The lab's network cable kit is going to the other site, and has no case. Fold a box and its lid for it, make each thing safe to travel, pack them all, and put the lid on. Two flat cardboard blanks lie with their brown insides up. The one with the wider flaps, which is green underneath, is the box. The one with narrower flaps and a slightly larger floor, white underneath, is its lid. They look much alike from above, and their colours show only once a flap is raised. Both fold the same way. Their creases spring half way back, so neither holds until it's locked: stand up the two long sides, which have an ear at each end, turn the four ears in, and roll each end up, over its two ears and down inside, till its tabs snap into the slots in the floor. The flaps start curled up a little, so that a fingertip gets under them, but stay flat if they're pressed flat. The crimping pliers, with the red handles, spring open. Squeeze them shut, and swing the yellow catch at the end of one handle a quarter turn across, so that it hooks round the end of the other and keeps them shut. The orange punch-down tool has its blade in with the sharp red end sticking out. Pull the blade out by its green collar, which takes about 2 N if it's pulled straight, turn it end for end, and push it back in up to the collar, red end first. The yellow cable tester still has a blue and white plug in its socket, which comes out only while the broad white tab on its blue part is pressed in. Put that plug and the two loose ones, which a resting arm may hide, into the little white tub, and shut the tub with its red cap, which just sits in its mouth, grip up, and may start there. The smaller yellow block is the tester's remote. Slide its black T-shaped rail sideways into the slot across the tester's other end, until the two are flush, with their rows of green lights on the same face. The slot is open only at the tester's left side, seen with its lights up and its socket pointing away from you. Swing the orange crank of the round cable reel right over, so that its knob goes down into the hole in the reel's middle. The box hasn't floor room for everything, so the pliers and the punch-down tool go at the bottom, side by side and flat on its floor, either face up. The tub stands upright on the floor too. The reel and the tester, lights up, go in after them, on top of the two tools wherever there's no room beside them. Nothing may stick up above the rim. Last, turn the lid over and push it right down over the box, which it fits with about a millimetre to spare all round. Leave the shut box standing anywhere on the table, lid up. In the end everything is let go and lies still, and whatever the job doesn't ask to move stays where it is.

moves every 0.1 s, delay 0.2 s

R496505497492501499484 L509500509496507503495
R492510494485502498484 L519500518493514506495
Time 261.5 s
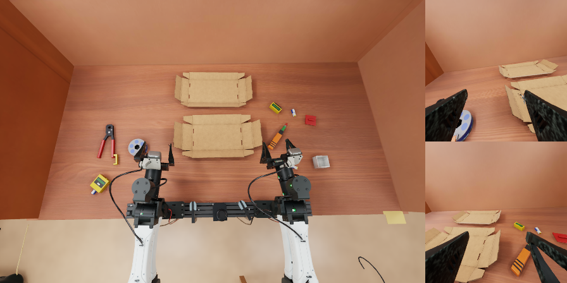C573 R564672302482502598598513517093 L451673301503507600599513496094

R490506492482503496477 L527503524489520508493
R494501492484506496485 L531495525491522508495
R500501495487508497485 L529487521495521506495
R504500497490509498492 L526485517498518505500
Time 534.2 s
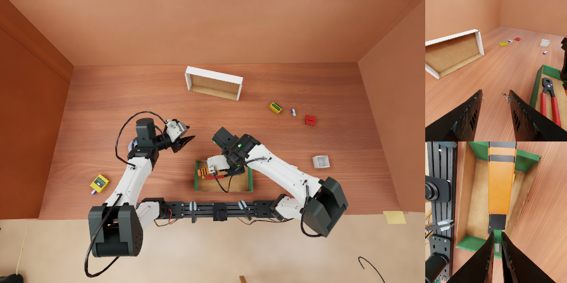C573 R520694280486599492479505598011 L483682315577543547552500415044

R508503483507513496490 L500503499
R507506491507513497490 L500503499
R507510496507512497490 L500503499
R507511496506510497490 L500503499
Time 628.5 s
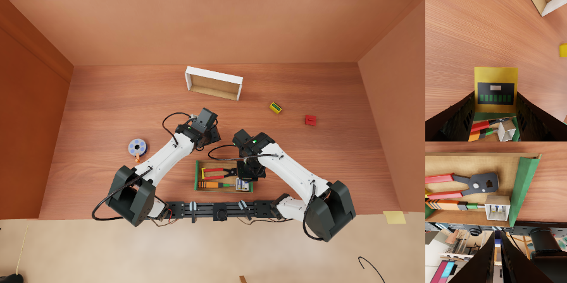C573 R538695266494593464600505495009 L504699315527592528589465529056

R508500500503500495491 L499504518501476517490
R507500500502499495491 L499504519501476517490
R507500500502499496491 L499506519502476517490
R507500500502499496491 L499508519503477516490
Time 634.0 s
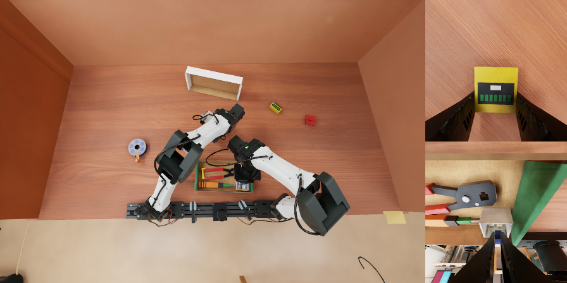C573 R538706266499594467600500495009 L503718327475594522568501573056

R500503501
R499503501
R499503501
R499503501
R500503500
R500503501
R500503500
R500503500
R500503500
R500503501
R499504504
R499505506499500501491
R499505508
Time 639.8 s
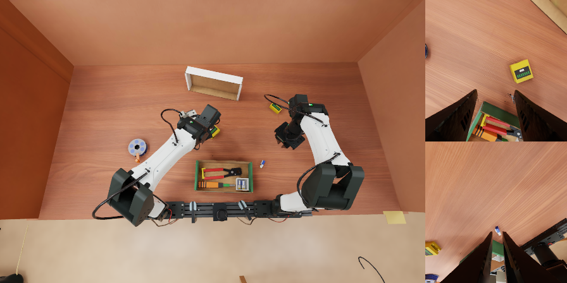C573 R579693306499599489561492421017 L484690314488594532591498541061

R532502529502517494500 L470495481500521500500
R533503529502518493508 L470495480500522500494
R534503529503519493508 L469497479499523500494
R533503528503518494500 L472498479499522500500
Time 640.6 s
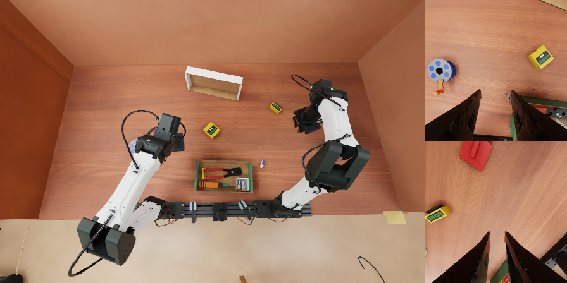C573 R600693325506600497528495404024 L460685304498593536600500507046

R532505524500519494507 L477499477499526499495
R531506524501518494500 L479500478500524499500
R532509523501520495500 L491504486500519499500
R532511522501520495500 L502508492498514499500
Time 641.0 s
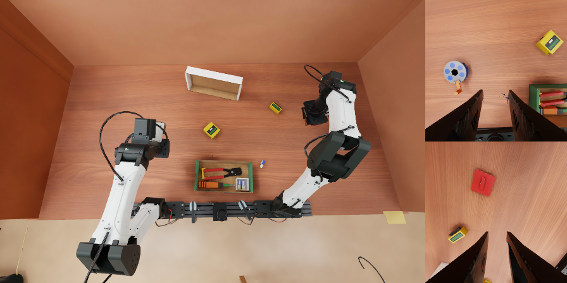C573 R609692333509600499513497401030 L451683299502594535600501493042

R529512520500519495500 L505510494497509499500
R523515516500517495500 L504510494497505498500
R519516514500515496500 L504508494498504498500
R517516511500514496500 L504508494498503497500
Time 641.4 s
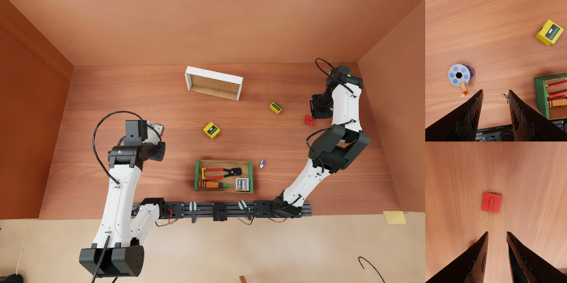C573 R618694340513599500496501400030 L449683298504594535598503481041

R516515511500513496500 L504508494498502497500
R514514509500511496500 L504507494498502497500
R512513509500509497500 L504508494498502497500
R510512507500507497500 L504507494498502497500
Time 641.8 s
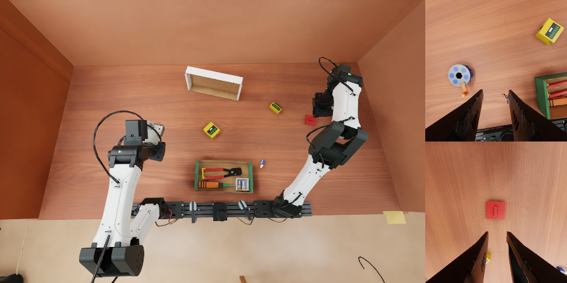C573 R622697344516599500484502401030 L449683298504594534598503480041

R506510503499505498500 L504507494498502497500
R501509500497504498500 L504507494498502497500
R498509497496503499500 L504507494498502497500
R497509497496502499500 L504507494498502497500
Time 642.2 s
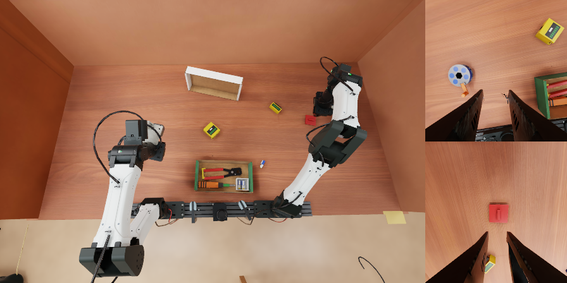C573 R623698345517599500481504402030 L449683298504594534598503480041

R497509498497502499500 L503506495498502498500
R497509498497502499500 L502504497
R497509497496502499500 L501502498
R497509497496502499500 L500501498
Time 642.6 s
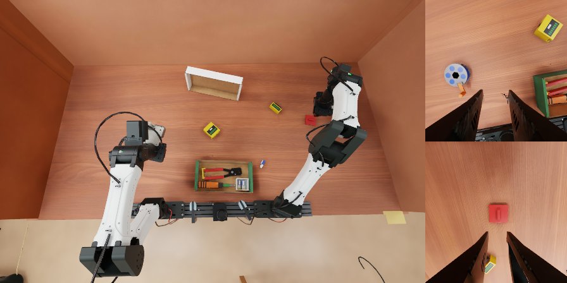C573 R623698345517599500480504402030 L450684297506594533598501479041

R498509497496501499500
R498509497496501499500
R498509497496501499500
R498509497497501499500
R498509497497501499500
R498509496496501499500
R498507498497501499500
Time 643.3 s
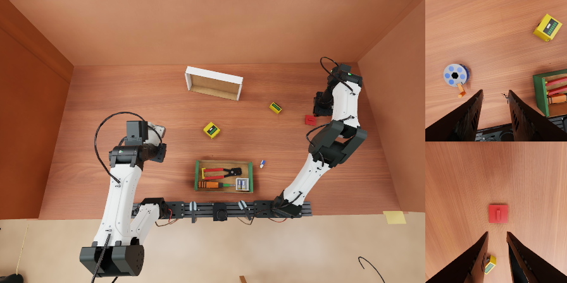C573 R623698344517599500479503402030 L450685297507594532598501478041

R498507498497501499500
R498507498497501499500
R498507498497501499500
R498507499497501499500
R499506498497501499500
R498506499
R498506500
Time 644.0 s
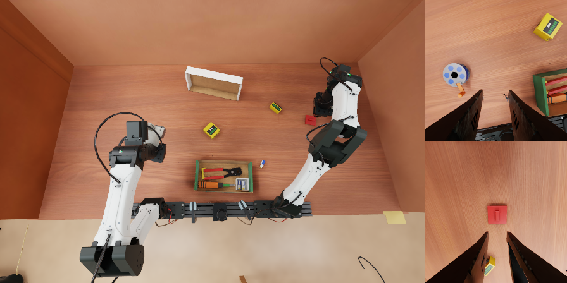C573 R624698344518598499479503402030 L450685297507594532598500478041

R498506500
R497507500
R500521499497500501500
R503536497496499501500
R504546495495498502500
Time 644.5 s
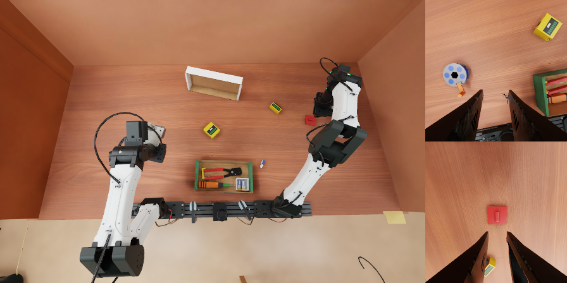C573 R624698344518598499479503402030 L450685297507594532598500478041

R503546493495498502500
R504539493496498502500
R504526494497499501500
R504523495497499501500
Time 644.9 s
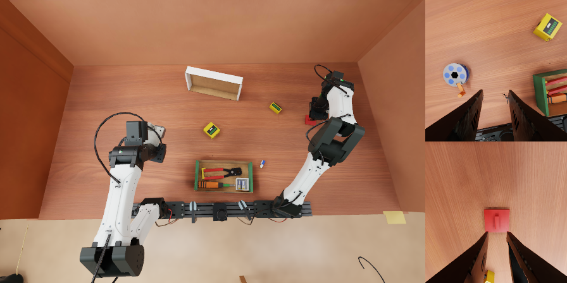C573 R624710344518598497480501402030 L450685297507594532598500478041

R503523496497499501500
R503525495497499501500
R503523494497499501500
R502511496498500501500
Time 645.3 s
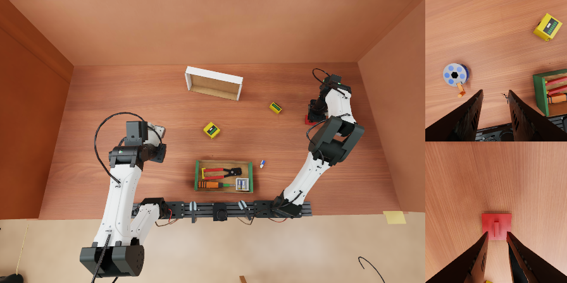C573 R625713344518598497480501402030 L450685297507594532598500478041

R500500499500500500500
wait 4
R500487500500499500500
R500473500501498500500
R500460503503496499505
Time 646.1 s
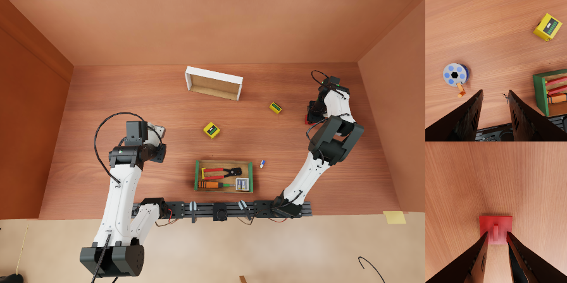C573 R625715343518598497480501402030 L450685297507594532598500478041

R503448511507496498505
R496448507507492499500
R488456501506489500500
R481465494503487502500
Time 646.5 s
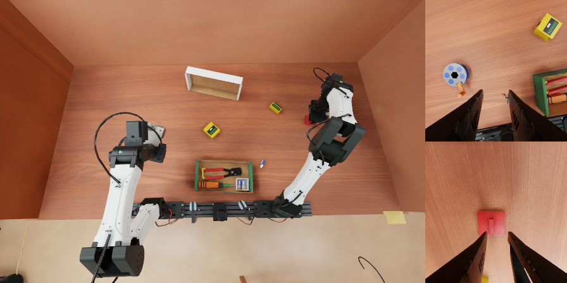C573 R624708341517598495482498402034 L450685297507594532598500478041

R476473488500486504500
R467480484500482505500
R460483481501478505500
R465485486502480504500
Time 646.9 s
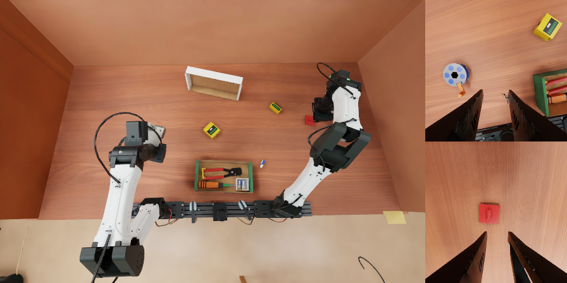C573 R621699337517599497492498400034 L450685297507594532598500478041

R467487487503480503500
R465492484502480503500
R465495482501481504500
R463493483502480504500
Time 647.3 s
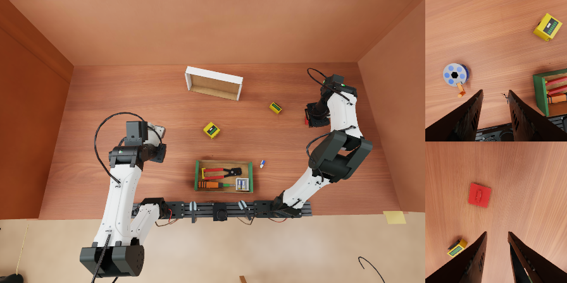C573 R612696330514599498510497401034 L450685297507594532598500478041

R463494481503479504500
R465494482502480504500
R464494481502480504500
R463496480502479504500
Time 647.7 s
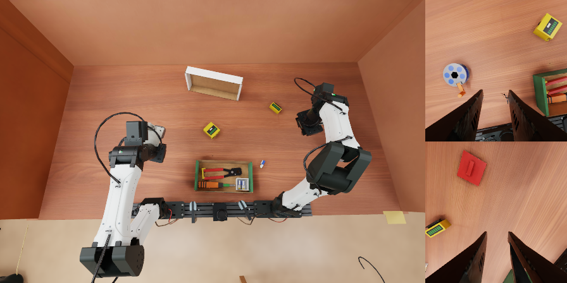C573 R602696321512599499528496404034 L450685297507594532598500478041

R464497481502481505500
R464496482502481505500
R463497480501480505500
R465497482501481505500
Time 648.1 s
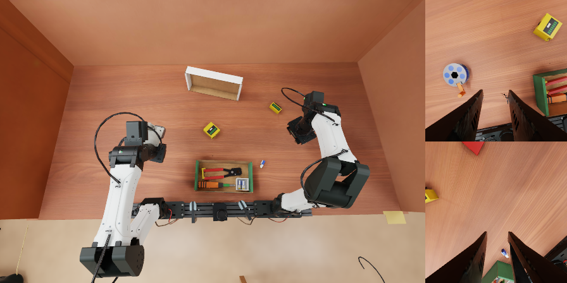C573 R592695313509600501546496411034 L450685297507594532598500478041

R465497480501481505500
R464498476500481505500
R464498476499481505500
R463500475499481505500
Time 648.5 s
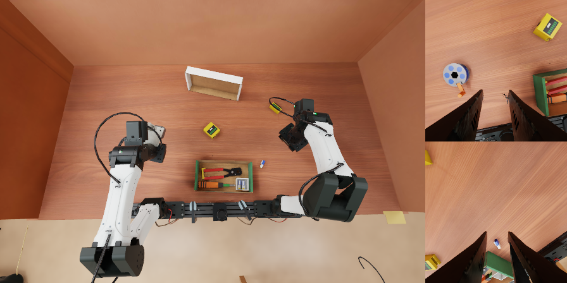C573 R583695305507600501561497421034 L450685296507594532598500478041

R463502474499481505500
R465503475499482505500
R470506480499485505500
R474509484499487505500
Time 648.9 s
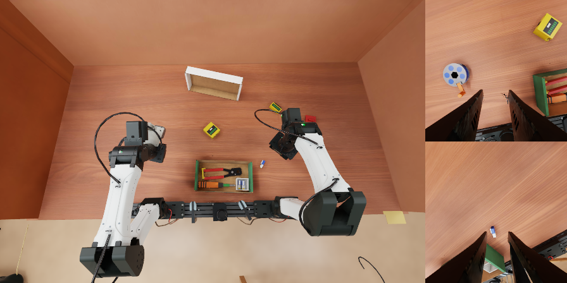C573 R572696296505600502577498436034 L450685296507594532598500478041

R478510486499489505500
R480508491501491505500
R482506493501492504500
R484505494501494504500
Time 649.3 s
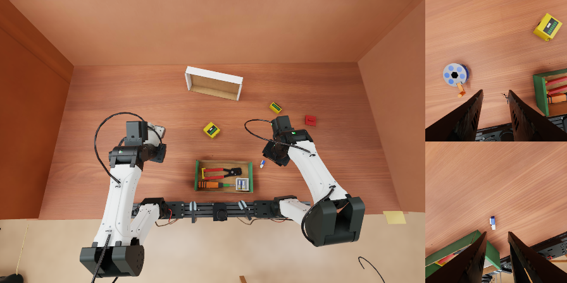C573 R567699291503600500583498444034 L450685296507594532598500478041

R486504495501494504500
R487503496501495504500
R488502497500495504500
R492500499500498502500
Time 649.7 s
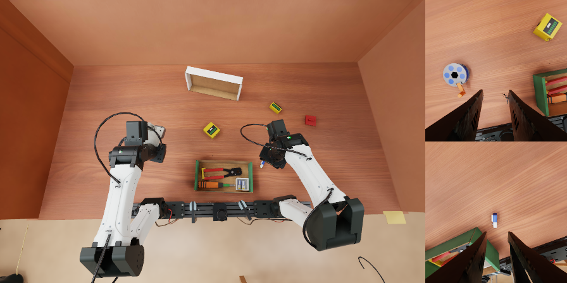C573 R564702289502600501586499449035 L450685296507594532598500478041

R496499500500500500500
R497499500
R496499500
R496499500
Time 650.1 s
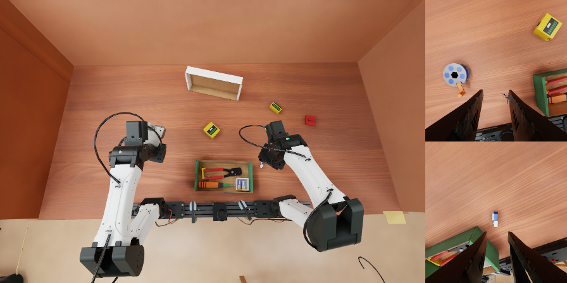C573 R563702288502600501586499450035 L450685296507594532598500478041

R496499500
R496499500
R497499500
R498499500
R498499501
R498499500
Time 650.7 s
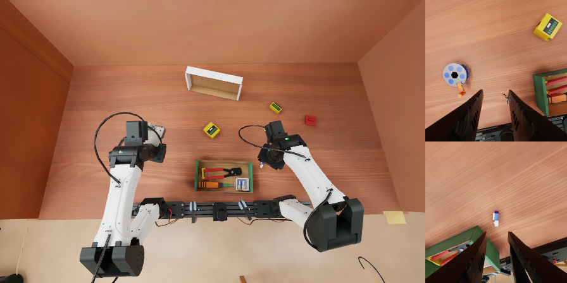C573 R563702288502600501586499450035 L450685296507594532598500478041

R498499500
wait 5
R497514499499499502500
R495526498498498503500
R495530495496498503500
R497529492495498502500
R498525495497498502500
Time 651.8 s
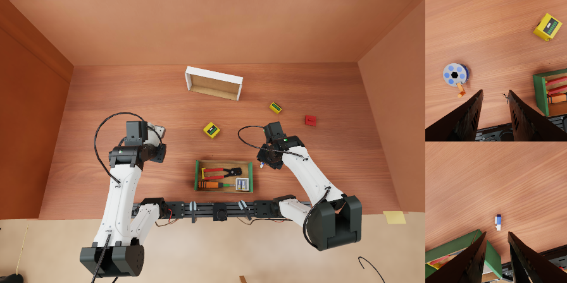C573 R562707289501600501586500450035 L450685296507594532598500478041

R499520495497498501500
R500518494497499501500
R500516496
R500516496
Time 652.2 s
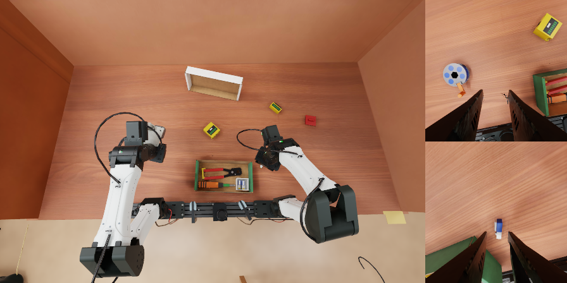C573 R562713288499600500586501450035 L450685296507594532598500478041

R500515496
R500513495
R503507497499499499500
R505501499501500498500
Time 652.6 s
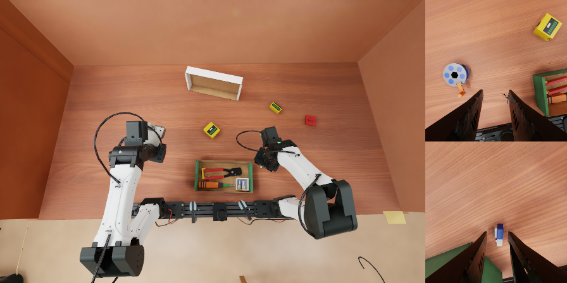C573 R561716288499600500586501450035 L450685296507594532598500478041

R505501500
R504501500
R504501499
R504501499
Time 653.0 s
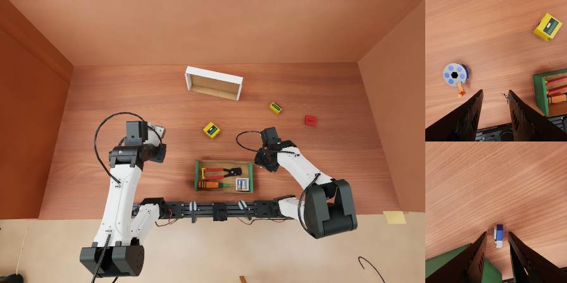C573 R561717288499600500586501450035 L450685296507594532598500478041

R504501499
R504501499
R504502499
R504501500
R503501501
R502501501
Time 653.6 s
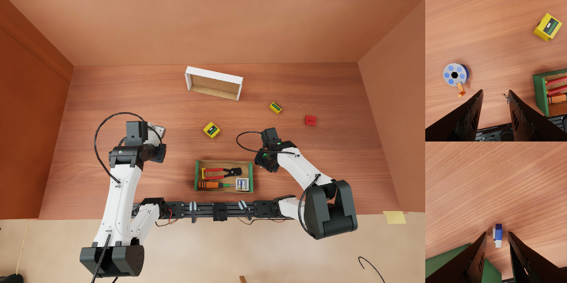C573 R562717288499600500586501450035 L450685296507594532598500478041

R502501501
R502501501
R502500501
R503500501
R502500501
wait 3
R502500501501500499465
R501500501501500499465
R501500500500500499487
R501500500500500500491
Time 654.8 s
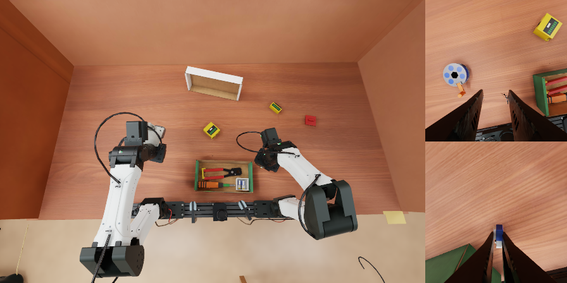C573 R562717288500600501586500450011 L450685296507594532598500478041

R501500500500500500491
R500500500500500500491
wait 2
R498488503501499501491
R496476505502499502491
R494465509503498503491
R491460517506498504491
